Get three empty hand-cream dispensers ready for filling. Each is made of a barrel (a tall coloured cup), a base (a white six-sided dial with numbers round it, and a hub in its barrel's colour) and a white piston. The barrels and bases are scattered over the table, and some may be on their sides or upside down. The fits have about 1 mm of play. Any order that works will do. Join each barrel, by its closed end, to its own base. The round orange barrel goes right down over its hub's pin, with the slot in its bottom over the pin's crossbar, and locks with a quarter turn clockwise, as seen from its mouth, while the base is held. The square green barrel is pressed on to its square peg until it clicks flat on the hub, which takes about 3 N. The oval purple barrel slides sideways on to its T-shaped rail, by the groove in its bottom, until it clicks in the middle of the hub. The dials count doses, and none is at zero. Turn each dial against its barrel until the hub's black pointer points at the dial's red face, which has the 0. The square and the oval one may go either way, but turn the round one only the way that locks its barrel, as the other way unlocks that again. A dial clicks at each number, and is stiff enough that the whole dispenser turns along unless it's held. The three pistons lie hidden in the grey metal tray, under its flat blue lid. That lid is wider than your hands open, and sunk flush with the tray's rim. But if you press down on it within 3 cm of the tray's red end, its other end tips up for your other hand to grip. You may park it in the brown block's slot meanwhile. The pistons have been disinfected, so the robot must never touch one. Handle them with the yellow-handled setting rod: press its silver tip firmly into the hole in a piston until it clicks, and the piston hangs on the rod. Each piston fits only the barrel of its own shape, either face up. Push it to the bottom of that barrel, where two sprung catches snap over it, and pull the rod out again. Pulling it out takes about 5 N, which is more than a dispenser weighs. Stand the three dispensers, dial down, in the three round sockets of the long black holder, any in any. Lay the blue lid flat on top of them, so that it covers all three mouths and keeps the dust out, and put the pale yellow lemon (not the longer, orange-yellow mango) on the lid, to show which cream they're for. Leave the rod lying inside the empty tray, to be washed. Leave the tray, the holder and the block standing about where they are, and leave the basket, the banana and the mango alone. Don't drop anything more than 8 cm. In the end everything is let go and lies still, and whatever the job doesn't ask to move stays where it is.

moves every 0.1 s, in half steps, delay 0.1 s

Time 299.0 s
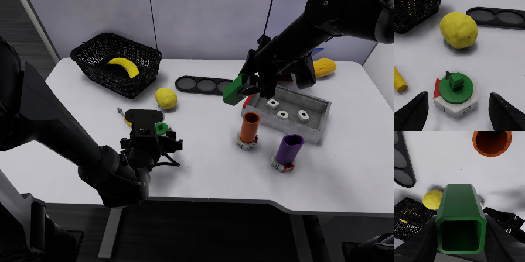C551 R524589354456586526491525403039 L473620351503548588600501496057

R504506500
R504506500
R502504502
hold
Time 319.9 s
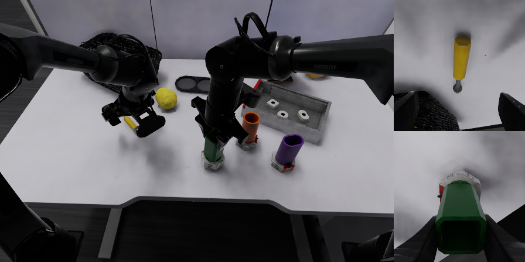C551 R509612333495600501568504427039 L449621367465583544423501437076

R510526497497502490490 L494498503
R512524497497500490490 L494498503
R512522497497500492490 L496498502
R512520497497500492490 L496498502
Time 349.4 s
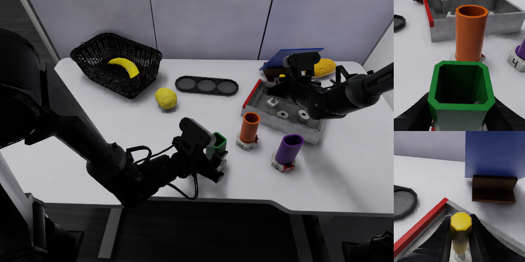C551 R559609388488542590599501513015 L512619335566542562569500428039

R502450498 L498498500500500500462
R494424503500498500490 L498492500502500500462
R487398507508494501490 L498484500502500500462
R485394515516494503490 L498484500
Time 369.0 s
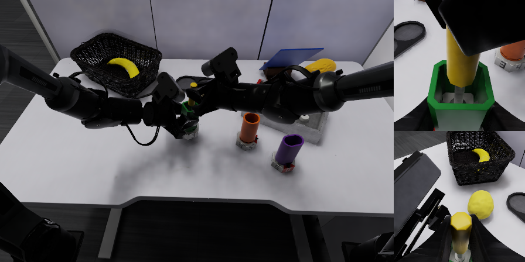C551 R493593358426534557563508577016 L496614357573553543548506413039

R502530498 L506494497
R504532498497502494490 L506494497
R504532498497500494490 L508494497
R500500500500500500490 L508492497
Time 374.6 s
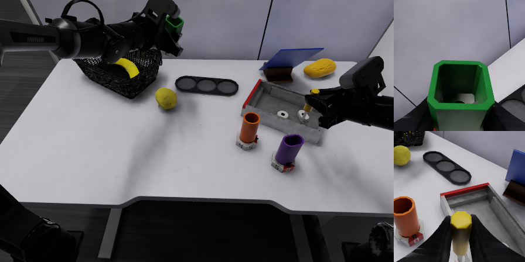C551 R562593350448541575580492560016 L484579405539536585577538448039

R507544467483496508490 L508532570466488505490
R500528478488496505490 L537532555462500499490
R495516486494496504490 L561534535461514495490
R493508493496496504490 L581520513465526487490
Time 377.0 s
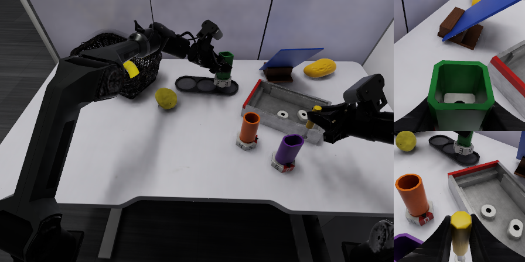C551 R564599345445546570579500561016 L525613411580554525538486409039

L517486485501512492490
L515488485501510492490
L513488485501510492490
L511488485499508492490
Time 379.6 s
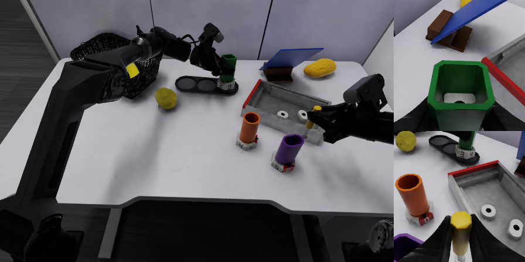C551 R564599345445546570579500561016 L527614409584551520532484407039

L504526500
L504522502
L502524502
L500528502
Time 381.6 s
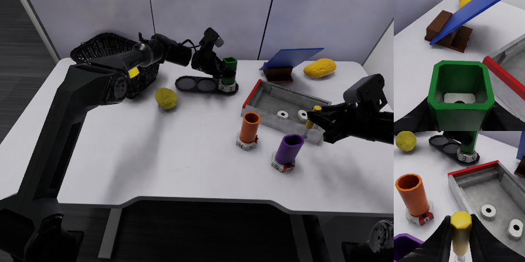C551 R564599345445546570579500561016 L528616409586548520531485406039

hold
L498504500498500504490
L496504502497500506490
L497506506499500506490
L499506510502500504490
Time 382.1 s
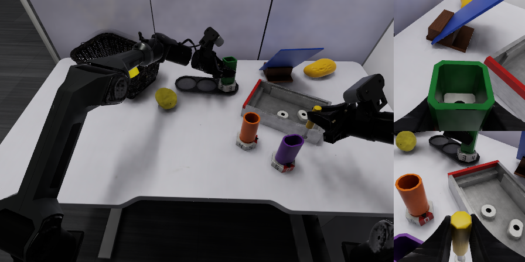C551 R564599345445546570579500561016 L528616410585549521532485406039

L500508502508500503490
L500510496512502501490
L497510492514502501490
L495512492514500501490
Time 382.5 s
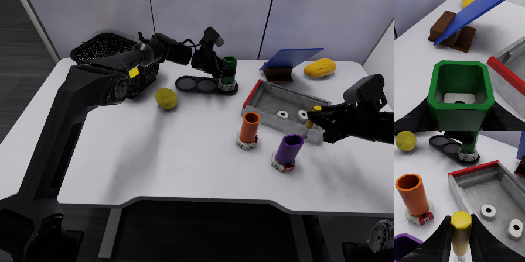C551 R564599345445546570579500561016 L528617410585547522531489406039

L492510495512498501490
L488510497510498501490
L492512495510500501490
L497512490510500501490
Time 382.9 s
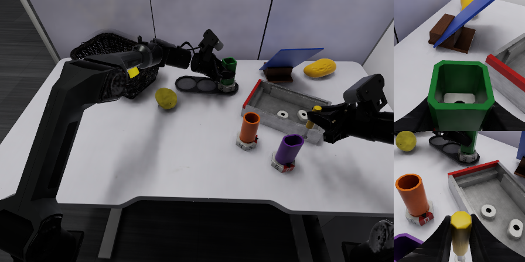C551 R564599345445546570579500561016 L528617409586545525531494405039

L501512488508500501490
L499512490506500501490
L497512494
L498512496
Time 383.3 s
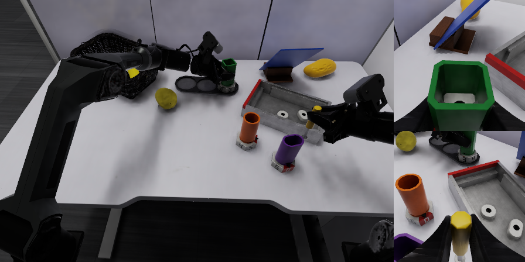C551 R564599345445546570579500561016 L528617409586543528531498405039

L498510496
L498510496
L498510496
L498510496
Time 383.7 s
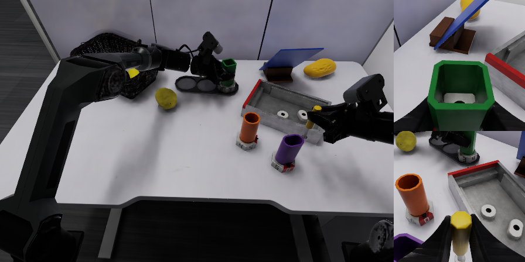C551 R564599345445546570579500561016 L527617409586543528531499405039

L498510498
L498510498
L498508498
L498508498
L498508498
L498508498
L500508498
L500506498
R501490506504500498490 L500506498500500502517
R501482514508500495490 L500506498500500502517
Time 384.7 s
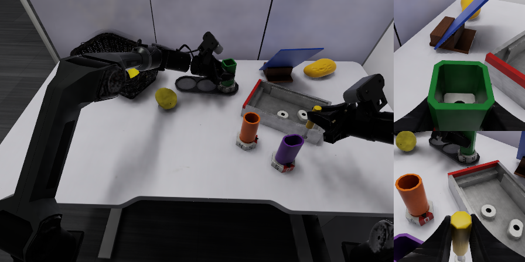C551 R564599345445546570579500561016 L527617409586543528532500405040

R503466536512500495490 L498506498500500502514
R507452556515500493490 L504480504
R506450576516504495490 L503452506507502493500
R505460586510504497490 L494450504505500494500
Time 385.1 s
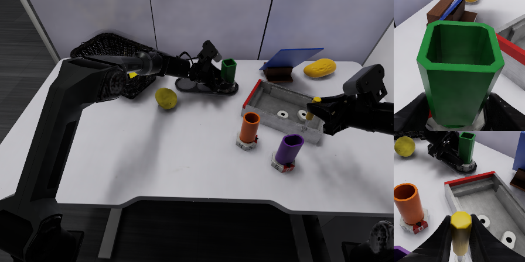C551 R564595350445543571578495563016 L526624407584548527532498405054

R504472574506506499490 L492452505505500494500
R501492576500506500490 L484444495504500496500
R495508581496504502490 L473440490
R496512571494504503490 L475442488
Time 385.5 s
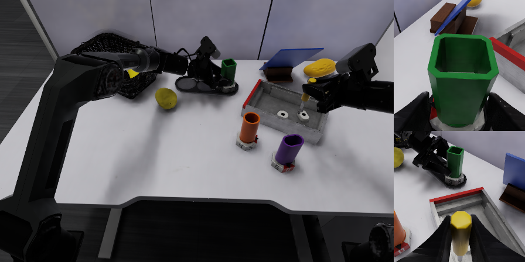C551 R563592362445542572578494563016 L524620407583547529533499406054

R497522558494504503490 L468432481502500500500
R494532549494504503490 L459426471503496506500
R495532541494504503490 L463428471503496506500
R499528530 L461426469503490510500
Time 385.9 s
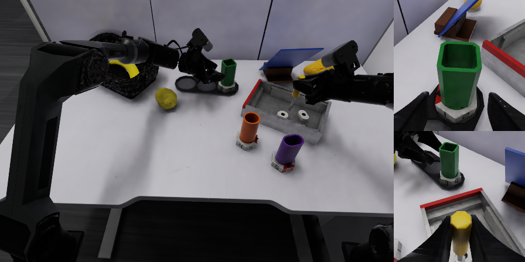C551 R561599371444545570578501562016 L516611404581550530534500406054

R502524522500504498490 L457428464501484514500
R502520518 L459436465501484516500
R503514514 L453450470502478520500
R503510512 L447466470502474524500
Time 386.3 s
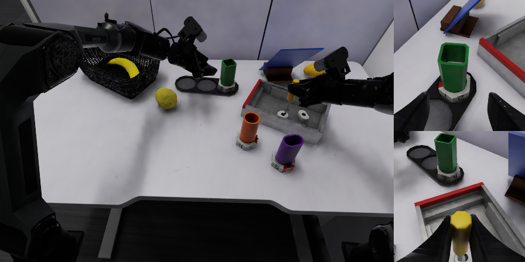C551 R561603373444545570579502562016 L509603399574556536541504409054

R503504510 L440496481502468526500
R503500506 L439516495502466528500
R503496506 L439524509508464527500
R503496506 L437522517512464527500
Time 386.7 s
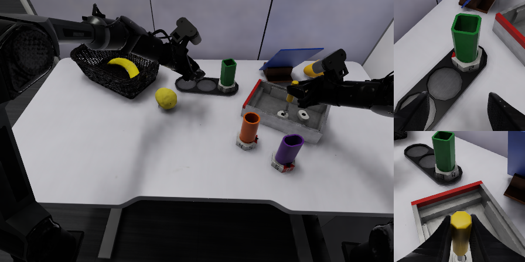C551 R561604373445545570579501561016 L497606396554569548555514418054

R502496504 L444504523522466522500
R502496504 L448488527529468516500
R502496504 L468464523539474507500
R502496504 L482446520544480500500
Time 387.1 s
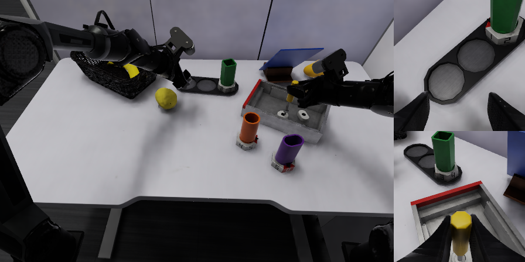C551 R561604373445545570579501561016 L488610398537570562564529429054

R500496504 L507432507545492492500
R500496502 L516438503533498489500
R500496502 L536430493535506483500
R500496502 L552426477534514477500
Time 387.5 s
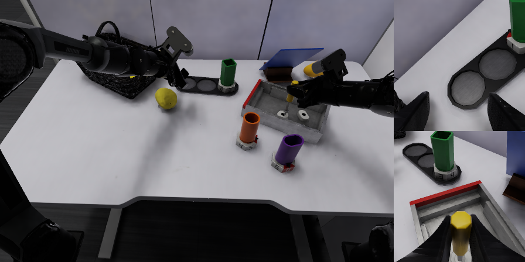C551 R561605374446546570579500561016 L488604399534555576568542440054

L563422464534520473500
L554434469526518476500
L557438461520522476500
L560440453518524474500
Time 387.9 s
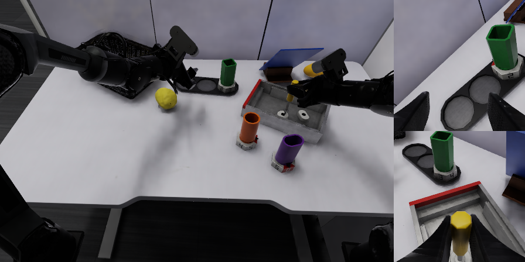C551 R561604374446546571579500561016 L495597394546541579567543439054

L556446453514524475500
L559448445512526475500
L559450437508528475500
L555452437508526477500
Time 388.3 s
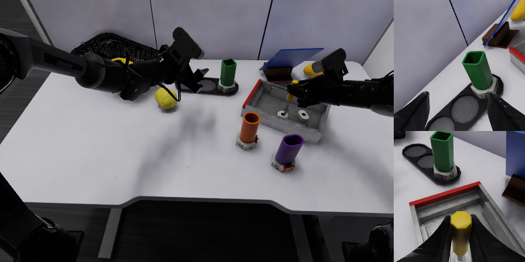C551 R561604374446545571579500561016 L502593387559532574563540433054

L552454431504528476500
L552456425502530476500
L546460430500528478500
L546464424498530478500
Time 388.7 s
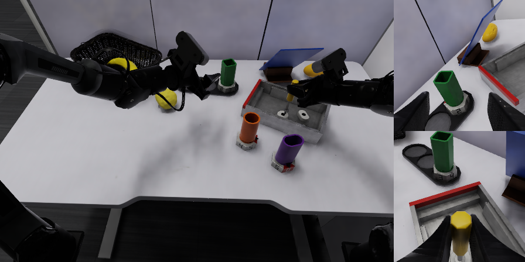C551 R561604374446545571579500561016 L510590376572526565556534424054

L543464418496532478500
L540466422496528480500
L539470418494530480500
L537474415492532481500
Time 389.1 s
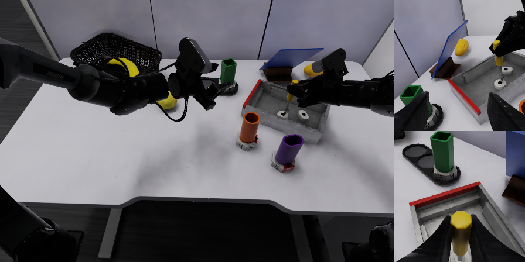C551 R561604374446545571579500561016 L516588364583521552546527416054

L530476425490528483500
L530496431487528487500
L533514435483526491500
L532542453480522496500
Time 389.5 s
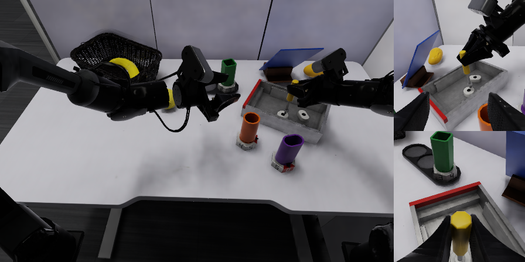C551 R561604374446545571579500561016 L520587353591519538535519408054

L531564469478516502500
L527566484478512504500
L523554492484508501500
L522536496488506499500
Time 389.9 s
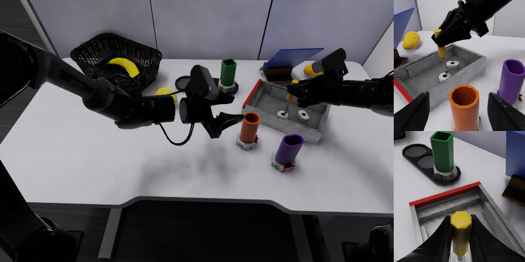C551 R561604374446545571579500561016 L524601348592527527527507404054

L520524498492504499500
L518514498494504497500
L518508498496504496500
L516502499498504496500
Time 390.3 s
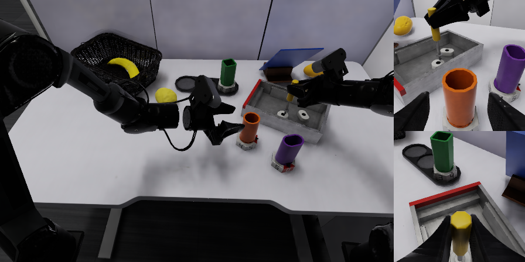C551 R561604374446545571579500561016 L525607348592530525526503403054

L514500499498504496500
L514500499
L514500499498502496500
L514500499
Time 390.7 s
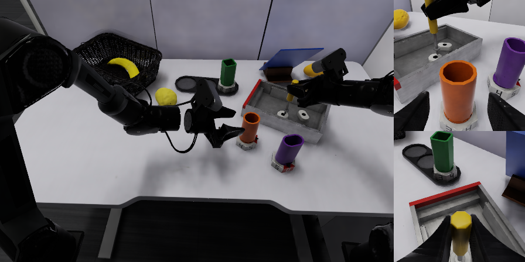C551 R561604374446545571579500561016 L525611348592532523524500403054

L514496501498502496500
L512490503
L512484503501502494500
L510486501501502494500
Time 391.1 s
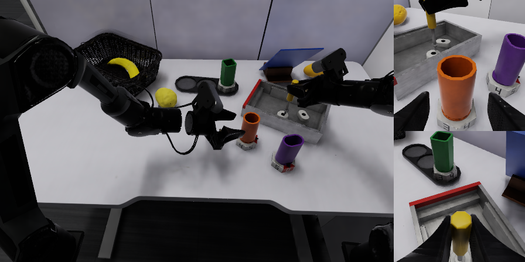C551 R561604374446545571579500561016 L526612348592533523524499403054

L510486501
L510484501
L508486501
L506490499
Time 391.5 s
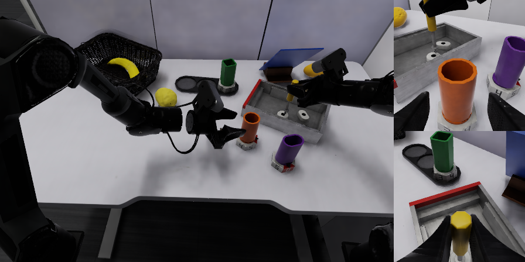C551 R561604374446545571579500561016 L526611348592531523524499403054

L504496498
hold
hold
hold
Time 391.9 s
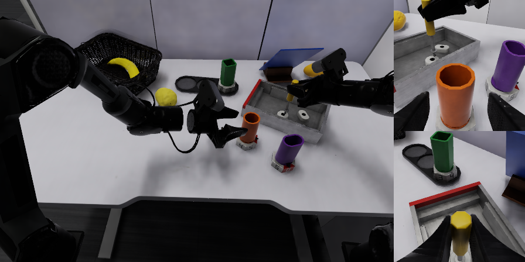C551 R561604374446545571579500561016 L527610348593530522523499403054

hold
R502496500500500502490 L506504503500498500509
R504492502502500504490 L512510505498496498509
R504492502504500506490 L525518510498496498505
R500492502504498506490 L529522514498494496500
R500494502504498506490 L527520516500494496500
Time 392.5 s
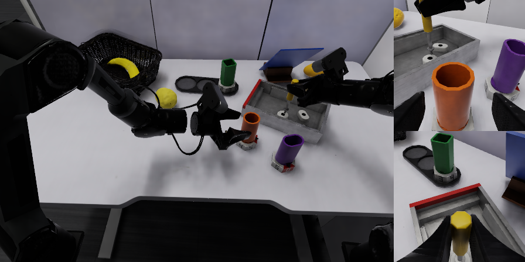C551 R561603374445544571579500561016 L530613348593530522524497403063

R502500500 L521518512
R502504500 L517514513
R502506500 L515512511
R502508500 L513510509
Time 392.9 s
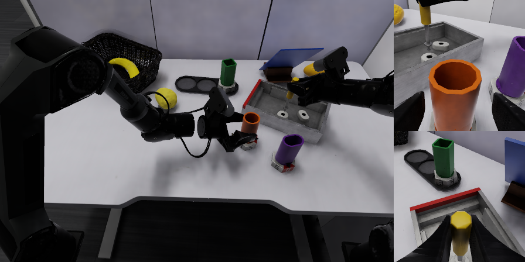C551 R561603374444542571579499562016 L534616349593529523525496403063

R502508498 L511508509
R502508498 L511508507
R502506498 L511508507
R502506498 L509506507
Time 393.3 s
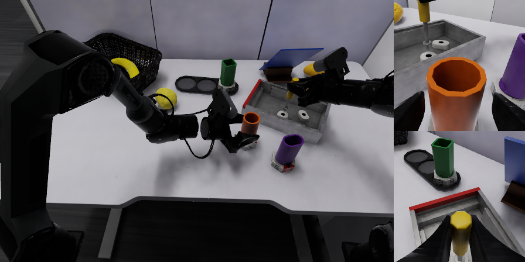C551 R561603375444542572579499562016 L536618349593529523525496403063

R500506498 L504502506
R500506498 L501500506
R500506498 L501498506
R500504498 L501498506
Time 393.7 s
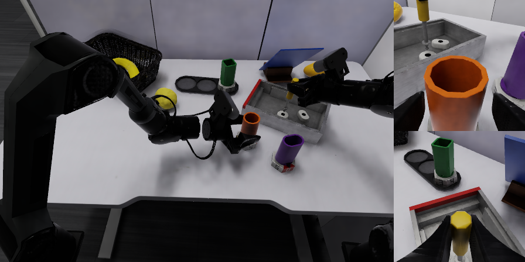C551 R561603375444542571579500562016 L536619350593529523525496403063

L500498504
L498498504
hold
hold
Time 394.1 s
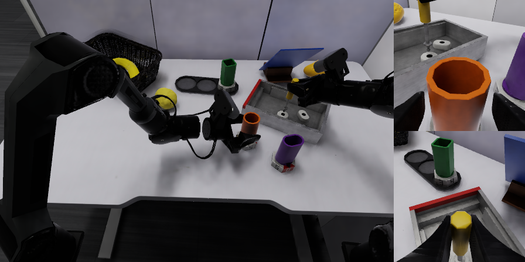C551 R561603375444542571579500562016 L536619350593529524526497403063

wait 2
R500504496
R502504496
R502506496
R502508498
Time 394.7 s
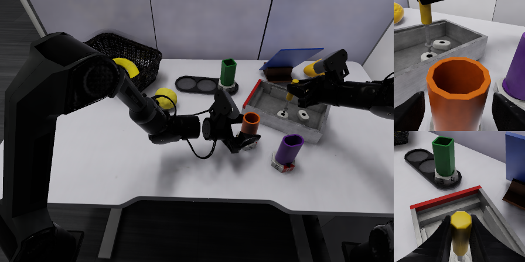C551 R561604374444542571579500562016 L536619350593529524526497403063

R502514498
R500516500
R500516500
R500516500
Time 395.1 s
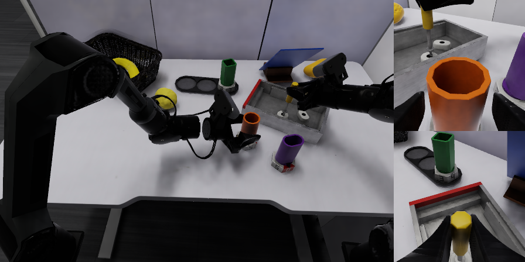C551 R561606374444542571579501562016 L536619350593529524526497403063

R500512500
R500514500
R500514500
R500514498
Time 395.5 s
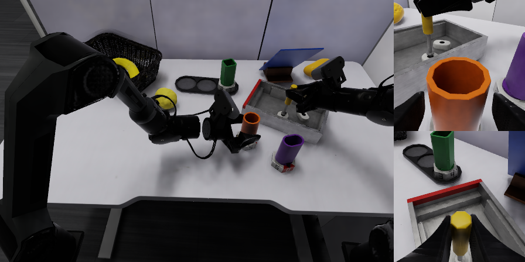C551 R561608374444541571579500562016 L536619350593529524526497403063

R502520496
R503526494
R503526492
R505530492
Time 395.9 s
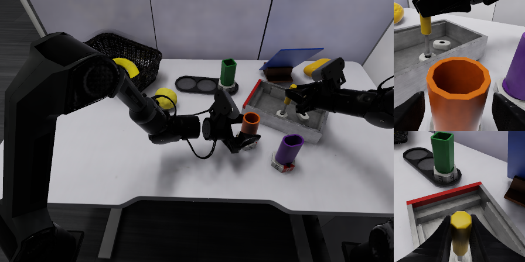C551 R561608374443539572578500562016 L536619350593529524526497403063

R505530492494502497490
R505528492494502497490
R505522492494502497490
R503522494494500497490
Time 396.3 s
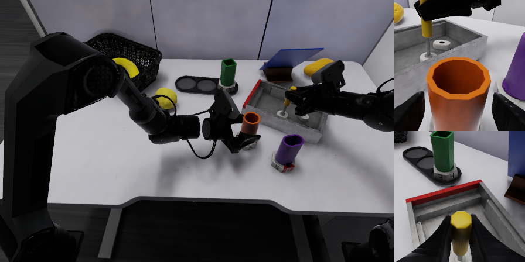C551 R561609374443538573579500562016 L536619350593529524526497403063

R503522494494500497490
R503522494494500497490
R503522494494500497490
R503522494494500497490
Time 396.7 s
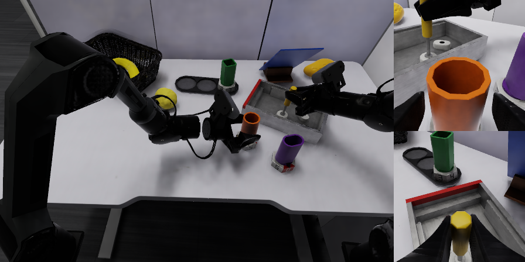C551 R561609374443538573579500562016 L536619350593529524526497403063

R503520494494500497490
R503512494494500497490 L500500500500500500460
R501502494494500497490 L500500500500500500460
R500480496494500497490 L500500500500500500460
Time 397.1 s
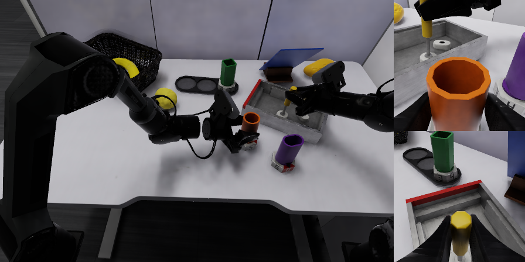C551 R562609374443538573579500562016 L536619350593529524526497403045

R500458496494500497490 L500500500500500500460
R492432499 L500492500500500500460
R484406505504496500490 L500486498500500500460
R487416511508496499490 L500486500
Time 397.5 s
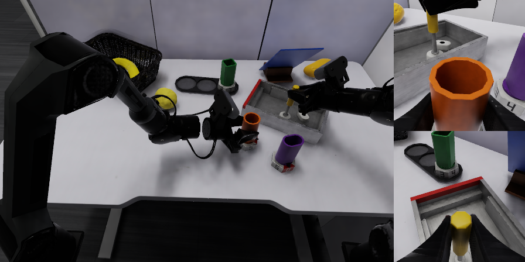C551 R562606372444543571579503561016 L536619350593529524526497403042

R471418509510494501490 L496478504
R454418504510492501490 L491468511500498500490
R454420504510492501490 L491466511
R446420501514492503490 L482470522504498502490
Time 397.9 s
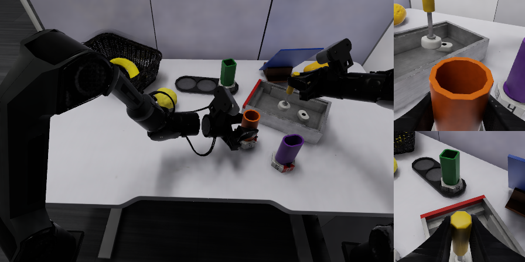C551 R557594373442541570577501563016 L535615352592530525527498404042

R438420497514490503490 L472476528506498505490
R429418494516488505490 L467480535509498507490
R450432500514492505490 L478482524506498503490
R451432494515492507490 L478488526506498503490
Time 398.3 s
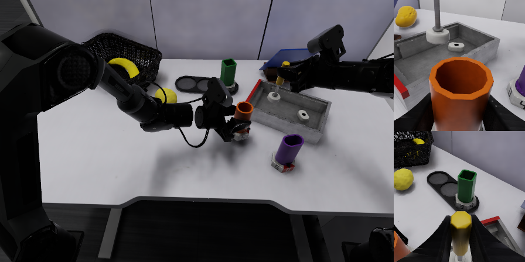C551 R547587371437537568573499568016 L530614357590533529530502404042

R445424491515492509490 L473492530506498503490
R433414486515490511490 L467494537508498505490
R449426492513494509490 L476492530508498503490
R451426488513494509490 L484488523508500501490
